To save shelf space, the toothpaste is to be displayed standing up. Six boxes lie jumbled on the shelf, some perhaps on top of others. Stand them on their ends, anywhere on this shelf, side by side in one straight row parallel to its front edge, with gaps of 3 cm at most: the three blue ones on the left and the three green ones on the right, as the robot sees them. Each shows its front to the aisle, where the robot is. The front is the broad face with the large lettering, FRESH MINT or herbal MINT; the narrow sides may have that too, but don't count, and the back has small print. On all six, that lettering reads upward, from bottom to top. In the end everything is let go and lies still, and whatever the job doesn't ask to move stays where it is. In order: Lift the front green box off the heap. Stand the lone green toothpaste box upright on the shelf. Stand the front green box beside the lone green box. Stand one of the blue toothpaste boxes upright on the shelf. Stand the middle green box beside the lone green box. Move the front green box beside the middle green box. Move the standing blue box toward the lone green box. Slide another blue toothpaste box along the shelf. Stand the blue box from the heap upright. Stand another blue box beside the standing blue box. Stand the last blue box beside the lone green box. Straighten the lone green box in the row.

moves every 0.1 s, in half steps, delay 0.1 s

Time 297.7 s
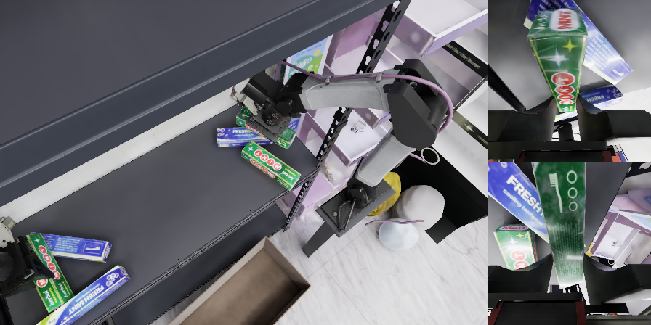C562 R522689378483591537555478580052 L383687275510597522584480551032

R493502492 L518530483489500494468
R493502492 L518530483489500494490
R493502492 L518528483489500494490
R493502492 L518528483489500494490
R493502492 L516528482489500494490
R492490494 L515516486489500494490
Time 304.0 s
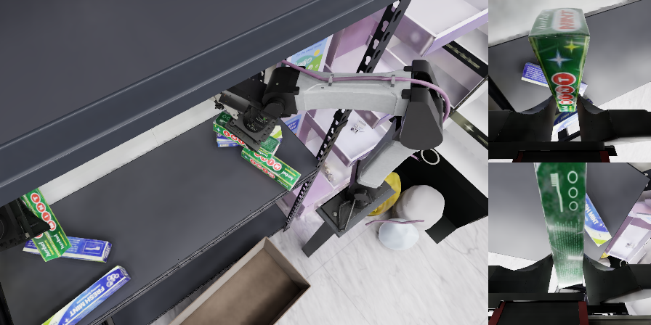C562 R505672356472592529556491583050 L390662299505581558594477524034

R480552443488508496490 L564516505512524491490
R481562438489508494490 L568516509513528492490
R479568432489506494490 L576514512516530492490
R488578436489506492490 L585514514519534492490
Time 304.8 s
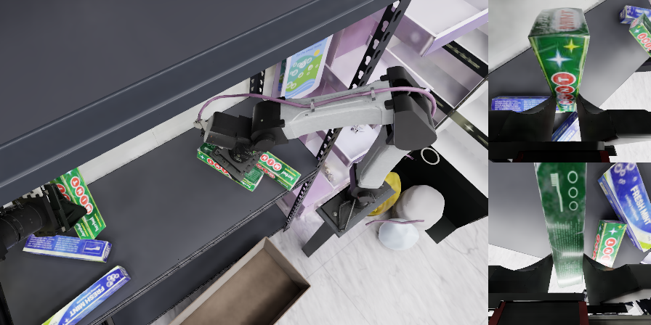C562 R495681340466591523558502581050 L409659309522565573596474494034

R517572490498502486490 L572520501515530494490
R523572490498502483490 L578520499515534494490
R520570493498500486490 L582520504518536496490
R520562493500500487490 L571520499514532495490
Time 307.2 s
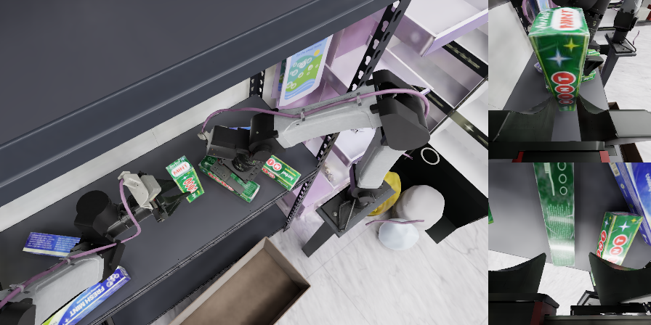C562 R499685339473594521559499581081 L465669324579508561560507421034

R507450510484500478500 L502556477489506504490
R500474513476498469500 L502546477492506504490
R495502516470496463500 L502546477492504504490
R492530507468492456506 L501546478492504504490
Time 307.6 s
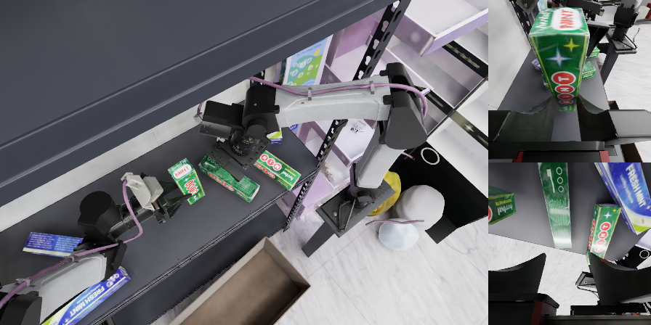C562 R500673341484598513561499579081 L465670324579509560560507420034

R488538499465490456506 L501548478489504504490
R486548492471490466500 L501546478489504504490
R490552490478492476500 L501546478489504504490
R500550490483494480500 L501546478489504504490
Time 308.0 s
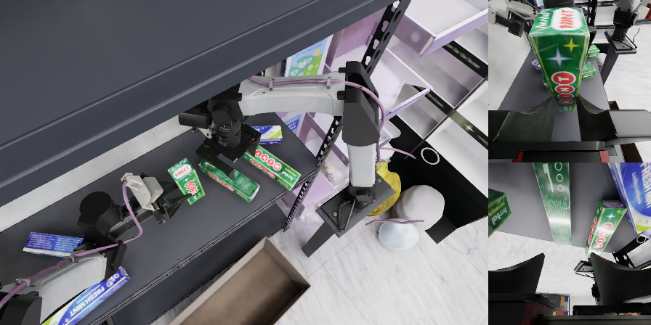C562 R497676341500600500559500581086 L465670324579509560560507420034

R503546492484494481500 L501546478491504506490
R505546494487496480500 L501546478492504504490
R505546494487496480500 L501546478490504503490
R506546495489496482500 L501546478489504504490
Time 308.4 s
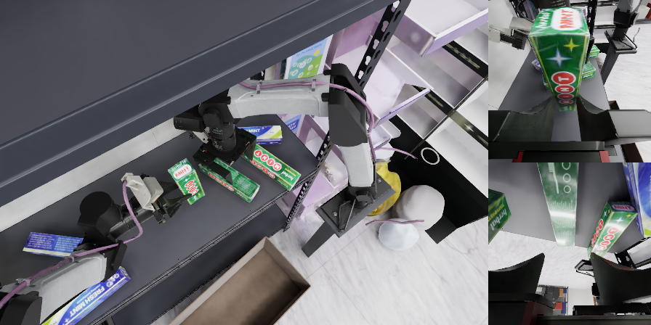C562 R496679340505600496557501582086 L465670324579509560560507420034

R505544496489496482500 L501546478489504504490
R508538499492496484500 L501546478489504504490
R508534499492496487500 L501546478489504504490
R510530500494498488500 L501546478489504504490
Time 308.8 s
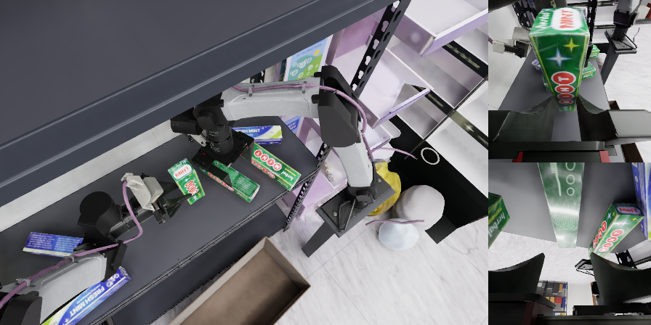C562 R495681339507600494557501582086 L465670324579509560560507420034

R510530500494498488500 L501546478490504503490
R510530500494498488500 L501544478490504503490
R510530500494498488500 L501546478489504504490
R510530500495498486500 L501546478489504504490
R510530503495498486500 L501546478489504504490
R510532503495498486500 L501544478490504503490
R512532501495498486500 L501544478490504503490
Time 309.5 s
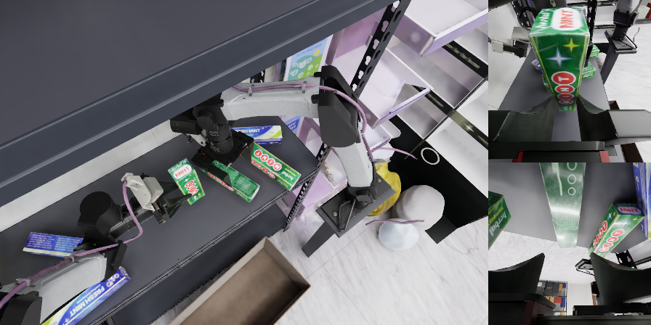C562 R495681339507599493557501582086 L465670324579509560560507420034

R512532501495498486500 L501546478489504504490
R512532501495498486500 L501546478489504504490
R512532501495498486500 L501544478490504503490
R500500500500500500500 L500500500500500500490
R500500500500500500500
R500494500
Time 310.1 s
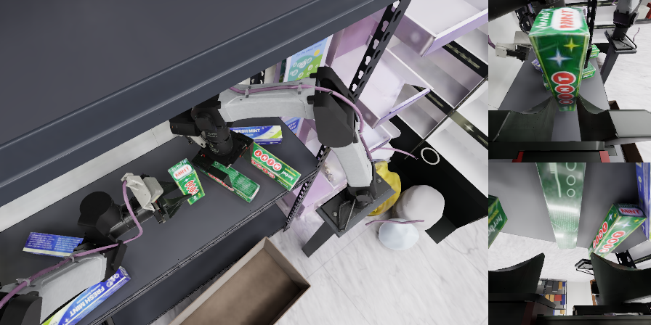C562 R496682339510599493556501583086 L465670324579509560560507420034

R500494500
R500494500 L501510496
R500494500 L499516492497502500490
R500494500 L499518492
R500494500 L498526489493502502490
R500494500 L498530486493504502490
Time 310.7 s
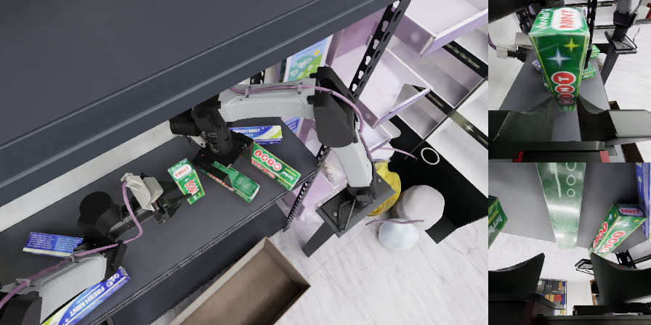C562 R496682339510599493556501583086 L465670324580508560559508420034

R500494500 L499534484493504502490
R500494500 L499538482490504503490
R500494500 L498544479490504503490
R500494500 L497548478490504503490
R500494500 L497548478490504503490
R500494500 L497548478489504504490
R500494500 L496548479488504503490
R500496500 L497548480489504504490
L496548479489504504490
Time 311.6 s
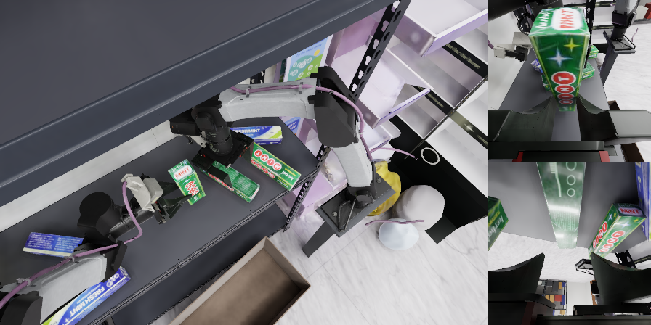C562 R496682339509599493556501583086 L465670324580508559559508419034

L494548481489502504490
L496548482488502503490
L496546482488502503490
L494546481488502503490
L494546481488502503490
L496546482490502503490
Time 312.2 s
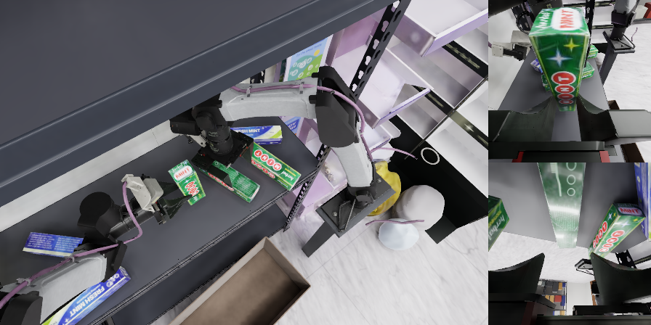C562 R495681339509599493556501583086 L465670323580508559558508419034

L496546482490502503490
L496546482489502502490
L494546481488502503490
L494546481488502503490
L494546481490502503490
L496544482490502503490
L496546482490502503490
L494546481488502503490
L500500500500500500490
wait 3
R500482510501502508500
R500464520505506516500
R503442532507508528500
R503434540509510534500
R506432545511512536500
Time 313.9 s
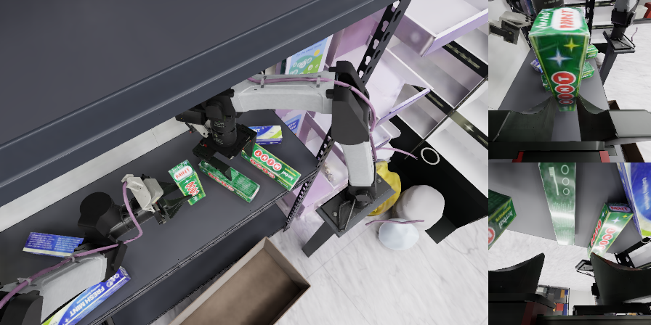C562 R495672343494600496560507580086 L465670323580508559558508419034

R510434547512510534500
R509462532507506520500
R506490515502502507500
R502512504
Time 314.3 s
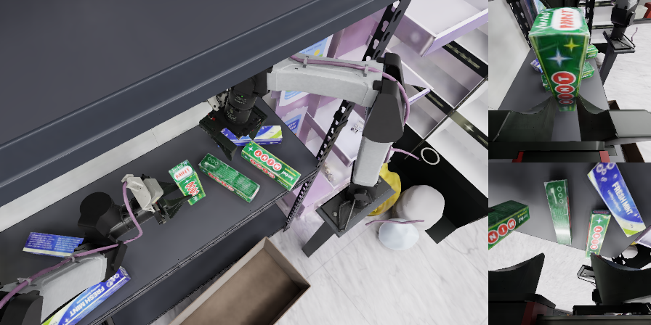C562 R496662349477597502562514577086 L465670323580508559558508419034

R500520503499498494500
R499518502
R499518502
R499518502
R499518502
R499518502
R499516502
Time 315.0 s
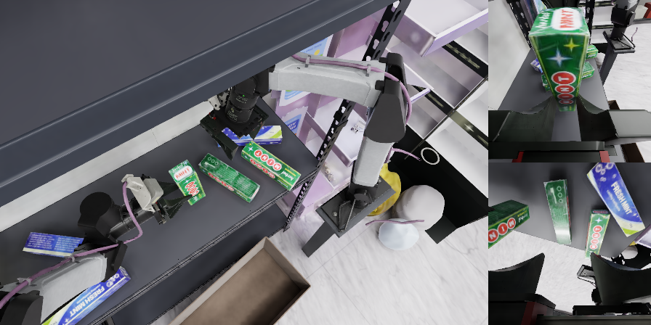C562 R497662349477597502562513577086 L465670323580508559558508419034

R498514503
R499514502
R499514502
R499514502
R499512502
R499512502
R499510502
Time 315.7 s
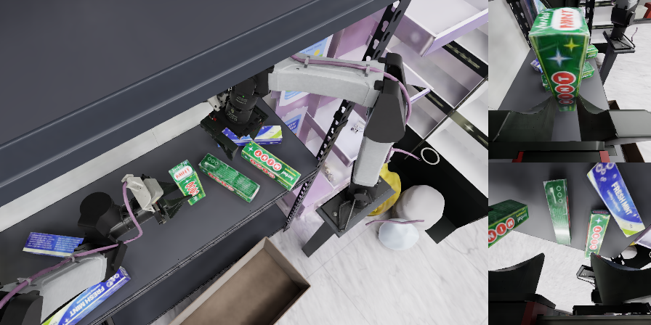C562 R497663349478597501562513578086 L465670323580508559558508419034

R499510502
R499510502
R499508502
R499508502
R499508502
R499508502
R499508502
R499508502
R499508502
R499506502
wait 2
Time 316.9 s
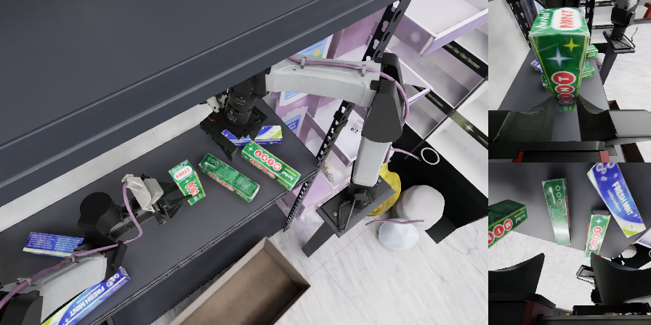C562 R497664349479598501562513578086 L465670323580508559558508419034

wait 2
L500522500494500501490
L500544500489500502490
L500558500486500502490
L498562499483500502490
L500552497486500502490
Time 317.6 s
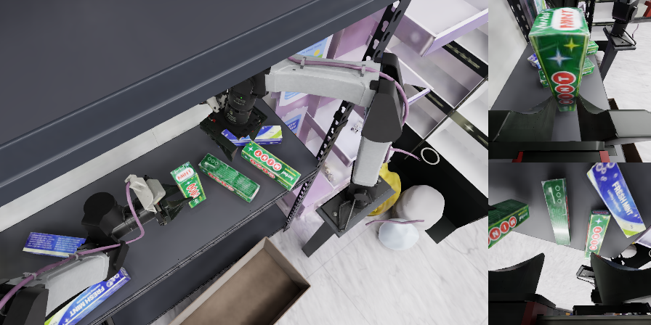C562 R497664349479598501562513578086 L465676323580512558558504419034

L500542497489500502490
L500540497489500502490
L500538497492500501490
L500528497492500501531
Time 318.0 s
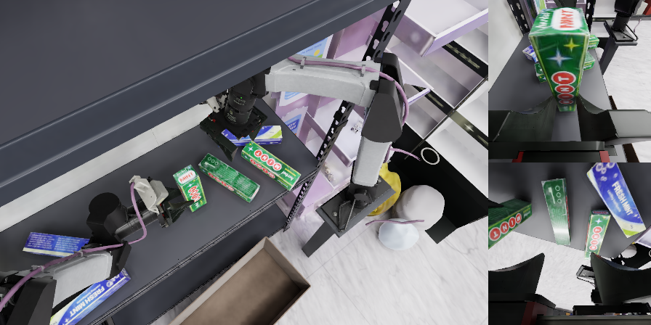C562 R497664349479598501562513577086 L465680323580514558558501419034

L500522497494500501530
L500520497494500501526
L500520497
L500520497494500501500
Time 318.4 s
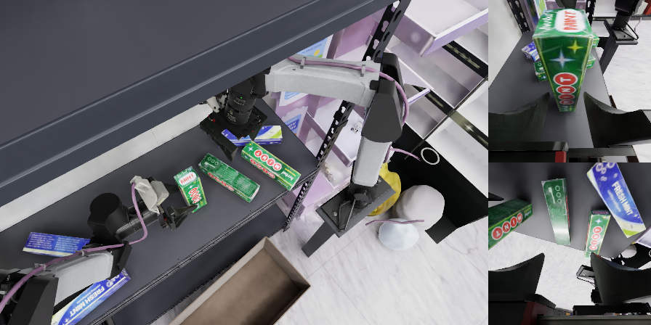C562 R497664349479598501562513577086 L465680323580514558558502419063

L500520497494500501500
L500520497494500501500
R496514489497496490500 L500520497494500501500
R493530480494494478500 L500522497494500501500
R487552468490490467500 L488512489494498501500
R482562457489488462500 L476500482497494500500
R482568454490486467500 L464492471497492500500
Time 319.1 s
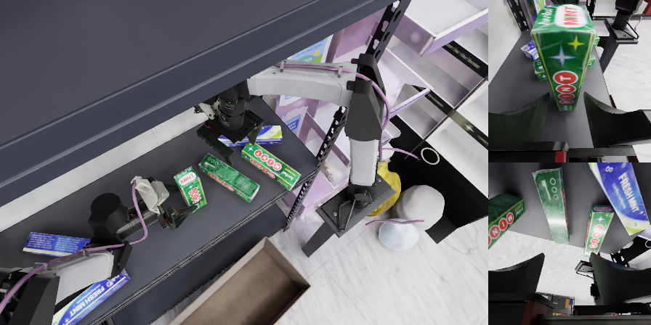C562 R496672346497600495561506579086 L465682323580515558558501419063

R484574461492488474500 L453484462497490500500
R491570466494492478500 L448476466500488500500
R492542474495494486500 L438478459498482499500
R492516481498496496500 L428486449494476501500
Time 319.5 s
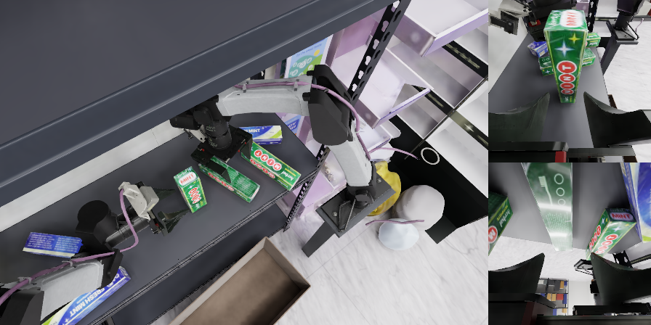C562 R495685342513599492557499582086 L459678318577514562563502422063

R492496487 L425488453488466499500
R492492487 L425486466487458498500
R492492487 L428492479482452494510
R492492487 L430500487478446493510
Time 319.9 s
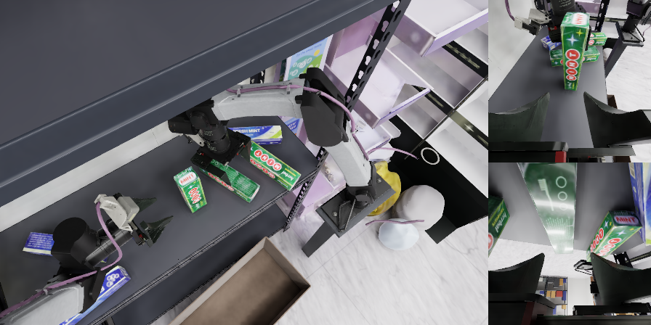C562 R495685342514599491557499582086 L449674313566516573574499433068

R492492487 L433504492476442492513
R494492488 L434504495476440492508
R494492488 L436506495476440492509
R494492488 L438508493476438492505
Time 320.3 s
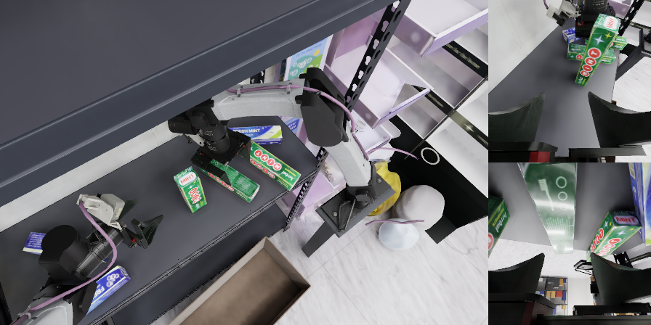C562 R495685342513599492557499582086 L440672313546524586589490455082

R494492488 L443506492477440490500
R494492488 L446504492479440492500
R494492488 L446498495482440491500
R496494492 L446488499484440491500
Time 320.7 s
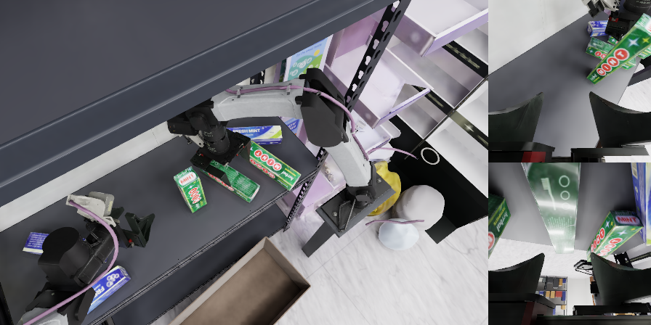C562 R494685341513599492556499583086 L434676311522536590597484482085

R496494495 L446476502489438492500
R497494498 L446470502490438493500
R497494498 L447470498492438494500
R497494498 L445472494492436494500
